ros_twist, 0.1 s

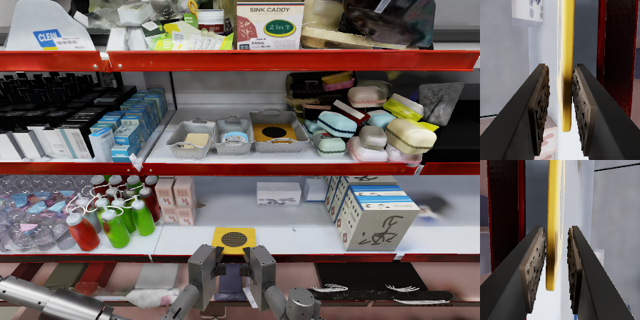R 543 -24 59, 88 33 -35, 37 1 93, 16. L 545 71 60, 88 -31 -36, -38 0 -93, 16. Base. Camera 77 1 746, 83 0 -55, 0 -100 0

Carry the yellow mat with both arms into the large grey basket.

right_twist: {linear: {x: 0.000, y: 0.000, z: 0.000}, angular: {x: 0.00, y: 0.00, z: 0.00}}
right_gripper: {position: 0.005}
left_twist: {linear: {x: -0.005, y: -0.003, z: 0.004}, angular: {x: 0.00, y: 0.00, z: 0.00}}
left_gripper: {position: 0.005}
cmd_vel: {linear: {x: 0.000, y: 0.000}, angular: {z: 0.00}}
